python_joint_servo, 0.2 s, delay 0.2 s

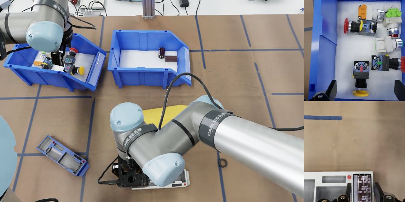R joints 130 -75 115 -114 -79 217, 215 51 55, -34 -1 -94, -3 100 0, 37. L joints -88 -116 -89 -61 104 -79, 660 330 139, 4 26 -96, 99 -16 0, 88. Camera 152 2 771, 44 -1 -90, -2 -100 0
right.servo_j([2.265, -1.306, 2.005, -1.993, -1.374, 3.779])
right.gripper.move(0.037)
left.servo_j([-1.540, -2.027, -1.555, -1.065, 1.823, -1.382])
left.gripper.move(0.088)

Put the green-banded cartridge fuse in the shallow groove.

right.servo_j([2.265, -1.340, 1.981, -1.934, -1.374, 3.779])
right.gripper.move(0.028)
